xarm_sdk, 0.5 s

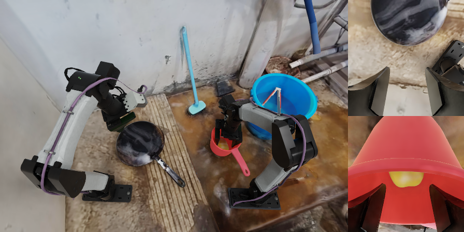R 239 -206 44, 2 0 -100, -12 -99 0, 69. L 206 251 254, 16 -28 -95, -91 -42 -4, 57. Camera -165 46 877, 55 0 -84, 3 -100 2
right.set_servo_cartesian([238.7, -206.0, 44.0, 180.0, -1.3, -6.7])
right.set_gripper_position(670)
left.set_servo_cartesian([205.7, 251.1, 253.6, -177.8, -18.7, -66.0])
left.set_gripper_position(555)

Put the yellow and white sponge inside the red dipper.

right.set_servo_cartesian([226.5, -213.0, 94.9, 177.3, -0.4, -7.2])
right.set_gripper_position(671)
left.set_servo_cartesian([205.7, 251.0, 253.6, -177.9, -18.7, -66.0])
left.set_gripper_position(553)
